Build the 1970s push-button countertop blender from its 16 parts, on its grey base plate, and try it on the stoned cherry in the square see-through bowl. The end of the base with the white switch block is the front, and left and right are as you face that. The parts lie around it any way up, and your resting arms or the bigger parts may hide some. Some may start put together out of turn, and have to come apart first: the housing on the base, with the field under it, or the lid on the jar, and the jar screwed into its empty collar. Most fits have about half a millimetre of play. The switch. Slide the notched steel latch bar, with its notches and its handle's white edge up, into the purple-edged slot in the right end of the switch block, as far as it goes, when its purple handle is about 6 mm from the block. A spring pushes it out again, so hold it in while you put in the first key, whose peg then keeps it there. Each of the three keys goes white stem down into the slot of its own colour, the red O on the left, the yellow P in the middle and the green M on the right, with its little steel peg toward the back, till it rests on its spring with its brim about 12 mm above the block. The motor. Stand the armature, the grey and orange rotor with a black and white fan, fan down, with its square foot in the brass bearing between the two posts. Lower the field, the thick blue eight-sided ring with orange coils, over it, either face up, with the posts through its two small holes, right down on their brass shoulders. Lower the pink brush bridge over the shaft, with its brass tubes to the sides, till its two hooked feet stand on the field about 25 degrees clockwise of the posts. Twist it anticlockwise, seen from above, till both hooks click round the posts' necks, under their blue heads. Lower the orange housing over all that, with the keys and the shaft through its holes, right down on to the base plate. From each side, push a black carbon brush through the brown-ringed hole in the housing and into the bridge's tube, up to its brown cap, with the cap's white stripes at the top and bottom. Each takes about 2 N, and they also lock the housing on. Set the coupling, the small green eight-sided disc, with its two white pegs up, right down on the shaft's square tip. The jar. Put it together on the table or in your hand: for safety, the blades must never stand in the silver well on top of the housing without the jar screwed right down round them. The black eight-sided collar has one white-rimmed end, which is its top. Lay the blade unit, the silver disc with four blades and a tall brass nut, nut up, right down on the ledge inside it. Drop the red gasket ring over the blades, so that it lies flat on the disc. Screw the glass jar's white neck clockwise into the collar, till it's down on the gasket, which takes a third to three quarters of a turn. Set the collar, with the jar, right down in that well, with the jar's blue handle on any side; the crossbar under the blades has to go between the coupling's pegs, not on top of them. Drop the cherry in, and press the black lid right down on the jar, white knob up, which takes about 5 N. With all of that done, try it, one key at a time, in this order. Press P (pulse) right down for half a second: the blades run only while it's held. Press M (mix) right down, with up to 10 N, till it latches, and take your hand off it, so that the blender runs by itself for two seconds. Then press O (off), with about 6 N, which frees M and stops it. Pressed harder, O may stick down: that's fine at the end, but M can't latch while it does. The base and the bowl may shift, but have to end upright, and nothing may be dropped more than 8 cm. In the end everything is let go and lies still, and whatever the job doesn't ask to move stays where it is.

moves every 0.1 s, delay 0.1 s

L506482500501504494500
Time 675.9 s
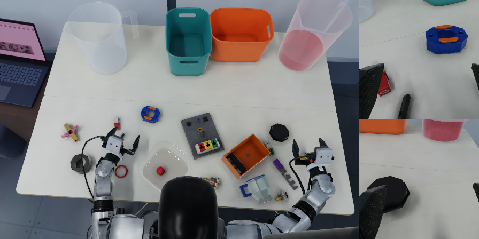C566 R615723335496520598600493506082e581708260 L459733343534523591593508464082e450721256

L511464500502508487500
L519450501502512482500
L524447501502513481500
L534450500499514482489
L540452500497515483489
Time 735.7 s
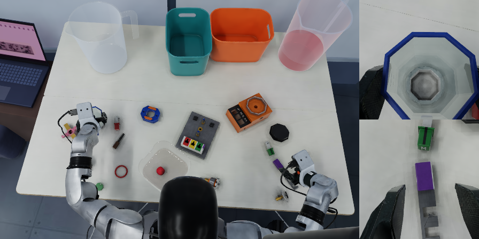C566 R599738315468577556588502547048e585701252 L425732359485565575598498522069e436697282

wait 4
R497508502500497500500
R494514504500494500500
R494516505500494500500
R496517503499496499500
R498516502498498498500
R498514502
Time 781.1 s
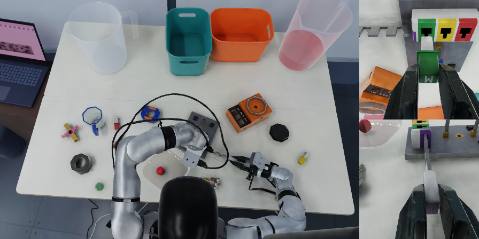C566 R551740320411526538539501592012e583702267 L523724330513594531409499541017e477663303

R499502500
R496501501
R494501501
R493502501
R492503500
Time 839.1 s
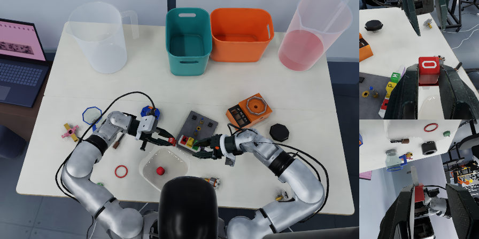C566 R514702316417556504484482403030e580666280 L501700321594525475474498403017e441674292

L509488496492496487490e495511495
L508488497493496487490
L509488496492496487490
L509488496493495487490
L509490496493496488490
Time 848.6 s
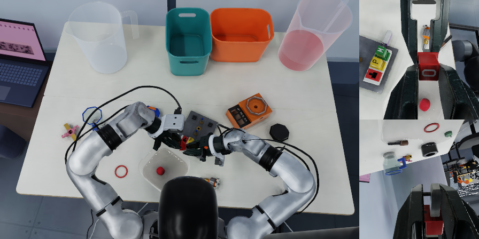C566 R507706317417555502484480403014e577668286 L507698318565571474484480403016e448661294

L501499499500500499489
hold
hold
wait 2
R499500500500500500514
R499500500500500500511
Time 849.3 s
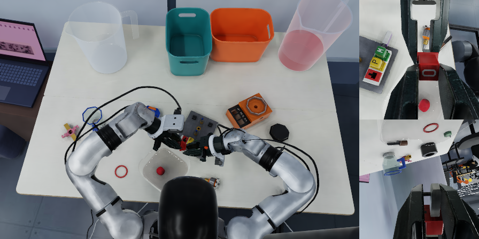C566 R507706317417555502484480403016e577668286 L507697318566571475485480403016e447661294

R500500500500500500508
L499502500
L499502500
L499502500
L499502500
L499501501
R508496500
R515490500
R521490499500500496500
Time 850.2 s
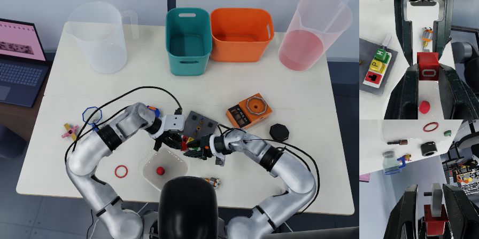C566 R508705317416555502484480403024e577668285 L507697318566570475484480403016e448661295

R524493498500499492500
R520505495499500486505 L495505509502502507490
R515517492499500481505 L491510517503505515490
R512526489498501478510 L489517527506506520490
R511529488498501477508 L487521533508505520490
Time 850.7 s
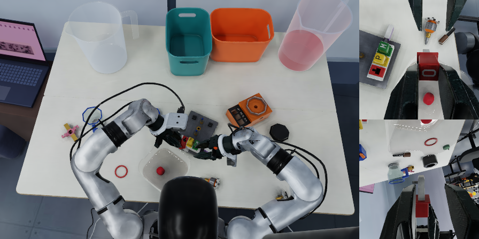C566 R516705314426567502481482403029e579664281 L506700321557578473482480404016e452661297

R512529488498502478510 L489526534510505517490
R512527488497503479507 L492527534511506515490
R510520491497503485500 L494521525508504511490
R510520489496503485507 L498522522509506510490
R512522488496503483506 L503526521511509511490
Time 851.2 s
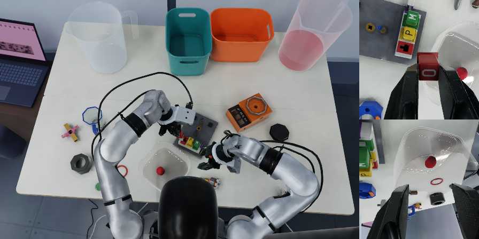C566 R521716310451587502473487405043e575661285 L505711334535592481476489404016e465664303

R514525486495504479508 L508528515512513512490
R516525486495505479506 L508524511513514512490
R517524486495505479508 L507523505510512510490
R518522487495505479505 L506525501507511509490
R518521488495505479500 L502517501504506506490
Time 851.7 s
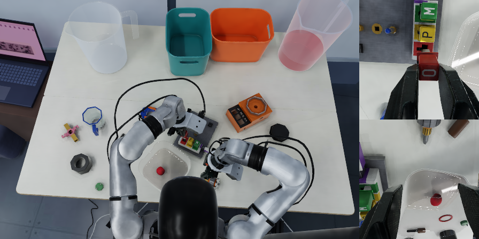C566 R526725306476597499467491406054e570660289 L510722337519598489459498409016e472668305

R517518490495505481500 L499507501503503503490
R515514491496505485500 L498501502
R512511493497504489500 L498500501
R510510494497503491500e493506506 L497500502
R509509495497503492500 L497500501
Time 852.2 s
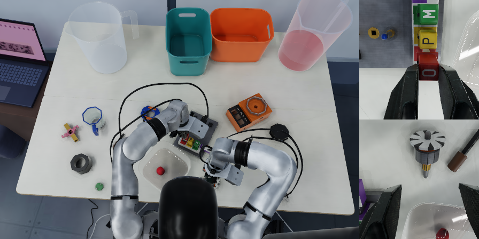C566 R531731302499600496461495408055e563661294 L511725336516598491455499411016e474670305

R508509495497503493500 L498500501
R507508495497502494500
R508509494497502493500
R507507494497502494500
R506505495497502496500
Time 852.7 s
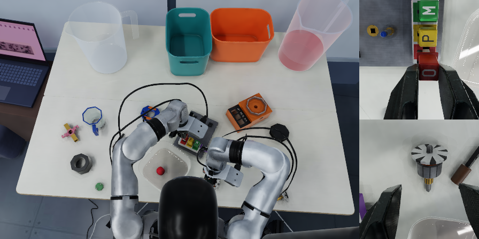C566 R533734301508600494460497408055e560662296 L510726336515599492455499411016e474669305

R504503496498502498500
R503502496498502498500
R503502496
R502502496
R502502497
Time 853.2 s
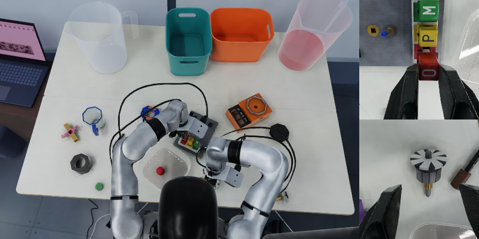C566 R534735301510599493459497409055e559663297 L510725337515599492455499411016e474669305

R502501498
hold
hold
hold
L500500499
L499501498499499500490
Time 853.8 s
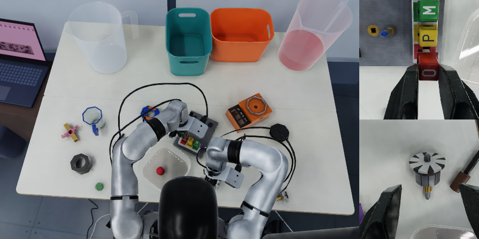C566 R535735300511599491458497409055e559663297 L510725337515599492455500411016e474669305

L499501498
L500501498
L501504499
L501506499
L501507500
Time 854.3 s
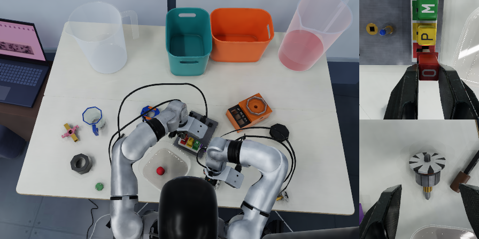C566 R535735300511599491458497409055e559663297 L510726336515599492456499410016e473669305

L501508500
L501506500
L501504500
L501503499
L501503499
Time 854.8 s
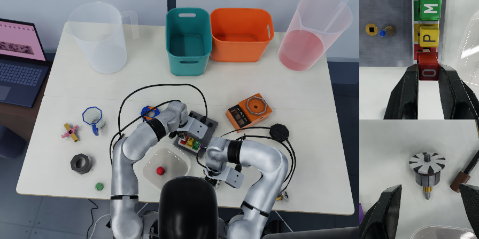C566 R535735300511599491458497409055e559663297 L510727337515599492456499410016e474670305

L501503498
L501503499
L500502499
hold
hold
hold
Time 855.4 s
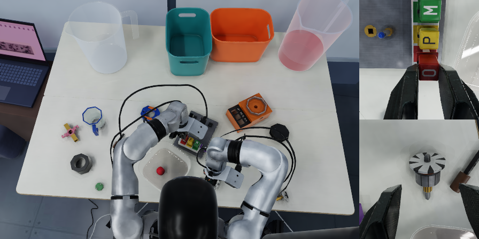C566 R535735300511599491458497409055e559663297 L510728336515598492456499410016e474671305

L500503500
L500505500
L500507500
L500508500
L500506500
L501504500
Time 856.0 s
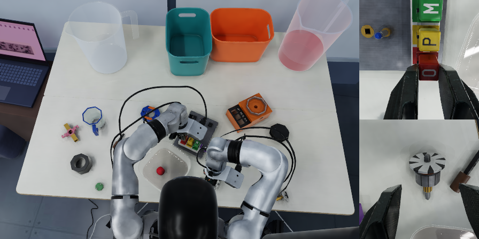C566 R535735300511599491458497409055e559663297 L510730336515598491456499410016e474672306

L501503500
L500503500
hold
hold
hold
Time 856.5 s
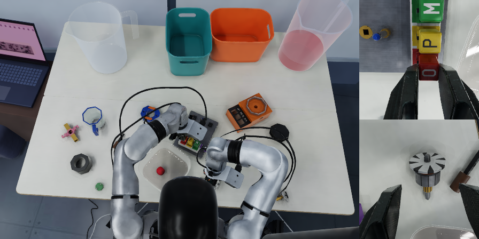C566 R535735300511599491458497409055e559663297 L510731336515598491456499410016e474673306

hold
R500509500500499501500
R500517500500498501500
R499518502
R499515504502497500500
R500513504
R501512504
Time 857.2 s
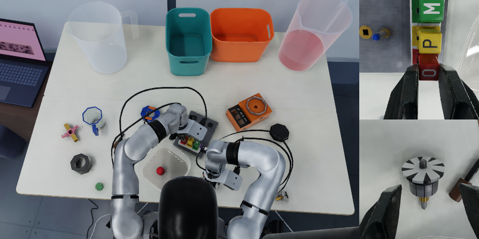C566 R534741299510599489459494409055e559667298 L510731336515598491456499410016e474673306

R501508504
R501507504
R501508504
R501508503
R501507504
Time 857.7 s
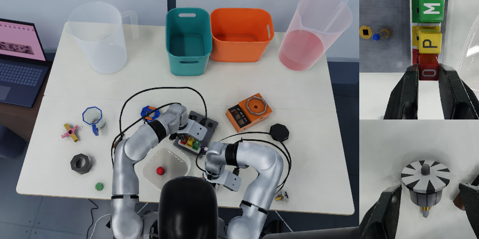C566 R535745299510599489459494409055e559670299 L510731336515598491456499410016e474673306

R501507503
R501505503
R500503503
R500502503502498500461
R500501503502498500461
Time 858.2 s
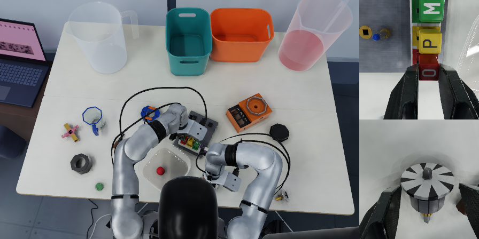C566 R535746299510599489459494409048e559671299 L510731336515598491456499410016e474673306

R501501503501499500475
R501501502501499500485
R500501502501499500485
R501501502501499500485
hold
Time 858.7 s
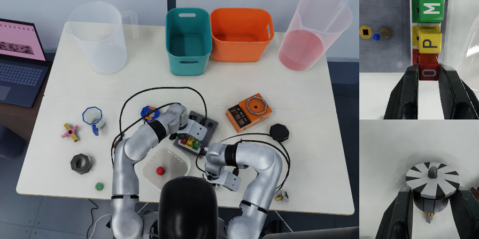C566 R535747299510599490459495409032e559671299 L510731336515598491456499410016e474673306

hold
hold
hold
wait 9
R500489501 L500500500500500500514
R500477501 L500500500500500500510
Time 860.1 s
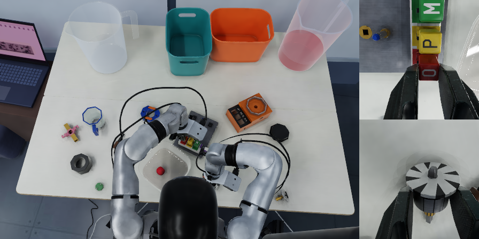C566 R535746300510599490460495409032e559670299 L510731336515598491456499410017e474673306

R500470504506503503490 L501500500500500500507
R499471504510506507490
R498479505513506508490 L499484501
R495484506512505508490 L497469501500499499500
R495488505511504507490 L497462501
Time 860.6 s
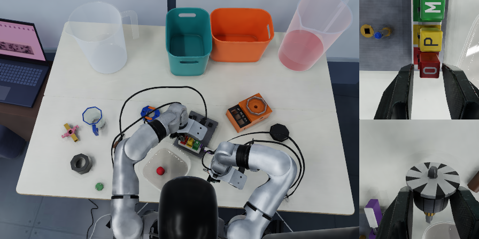C566 R536736304505600507455508411032e565663294 L510729337514599492456499410026e474672306

R496486510513505508490 L503471499496494492500
R496483513516506510490 L506480499493490487500
R497480518518506510490 L508485500492486484500
R496479521519504510490 L507488501491485483500
R494475526520503510490 L507489500491486483500
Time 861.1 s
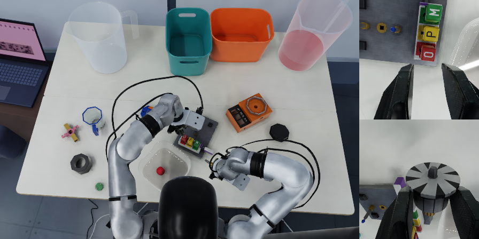C566 R537730310496596529445522419032e573661287 L510719338528595488468497405026e471668305

R494471533522502510490 L507489500491486483500
R494479523515501507490 L506491500494491488500
R489479523513500506490 L506492499494492489500
R484475525513499507490 L505491500494492489500
R483471529515500508490e499502502 L505491499494491488500
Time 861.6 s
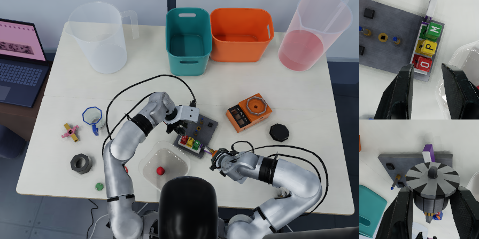C566 R535721320488586550439534428032e576661283 L511717337546587482483489402026e467670305

R476476525516502510490e497506507 L505490499493489487500
R471481522518504512490 L505489498491488485500
R477486515513503509490 L507489496489488483500
R488491507507502506490 L506488496489488482500
R496493504503501502490 L506486496489488482500
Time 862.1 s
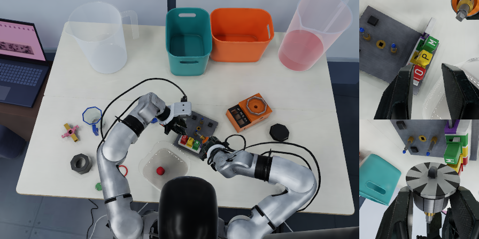C566 R527714329481572567433540437032e575663286 L511715337564574482498477403026e462672304

R496495502 L506485496488488483500
R497496501 L506485495488489483500
R497496501 L505485494488489483500
R498497501 L503485494488488483500
R499498500 L505484493487489483500
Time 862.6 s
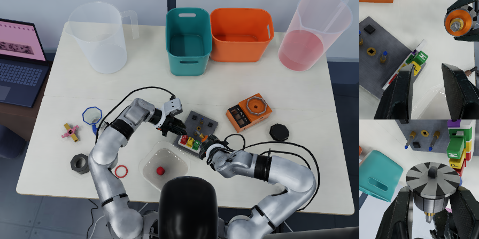C566 R526713329480571568432541439032e575663286 L511712336582555485511458410026e455676302

L505484492487490483500
L505483492487490483500
L504484492487490483500
L504484491486490483500
L505486492487491483500
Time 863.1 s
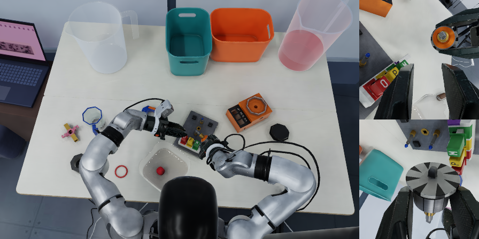C566 R526713329480570568432540439032e575662286 L510709333594533492516435426026e448681298

L506488493487492482500
L508491496492495484500e496523493
L509491499496497487500e500523496
L509492501499499491500
L509492503501498492500
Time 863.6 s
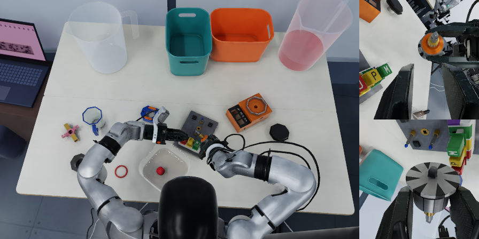C566 R526713329480570568432540439032e575662286 L512709331599515496509422438026e446688295

L507495502500498493500
L505494501501499494500
L504491500501500496500e502506499
L502492500501500497500e501505499
L501494500
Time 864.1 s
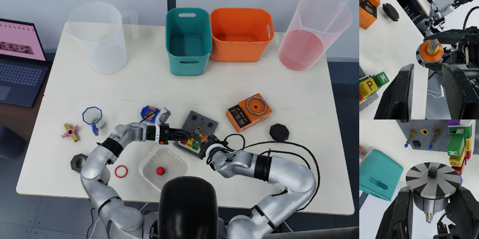C566 R526713329480570568432540439032e575662286 L514709331600510498506421439026e447691295

L501493500
L501494500
L502494499
L502496499
L501497499
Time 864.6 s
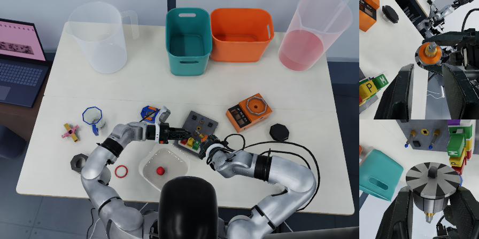C566 R526713329480570568432540439032e575662286 L514708331600509498506422438026e447692295

hold
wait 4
L508500499
L513500499500501499500
L515500499
L511500501
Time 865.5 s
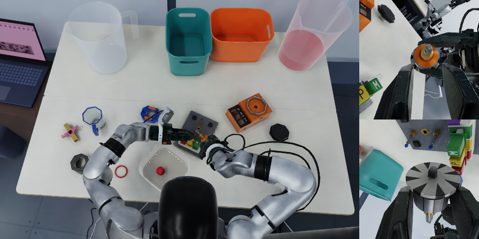C566 R526713329480570568432540439032e575662286 L518708330600508497504421438026e448693296

L509500502e506509501
L509499501e507510500
L507502501
L504502502
L506502501
